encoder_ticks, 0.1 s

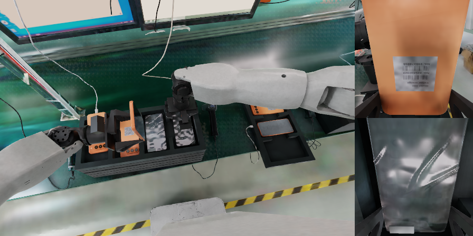R joints -64 -32 91 96 28 23 78, 502 -10 156, -3 0 -100, 1 100 0, 75. L joints 31 73 -66 -111 53 -31 45, 398 142 308, 0 -100 -1, -99 0 -16, 75. Torso joints -205. Base. Head -9 63. Camera 168 49 803, 45 -6 -89, -15 -99 -1
1324,1687,3080,3138,2362,2307,2931,75,2397,2873,1298,788,2656,1694,2564,75,-205,0,0,2048,1950,2766

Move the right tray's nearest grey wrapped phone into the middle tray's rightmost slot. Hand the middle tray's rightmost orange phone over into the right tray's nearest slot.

1324,1687,3080,3138,2362,2309,2931,40,2397,2873,1298,788,2656,1694,2564,35,-205,0,0,2048,1950,2766
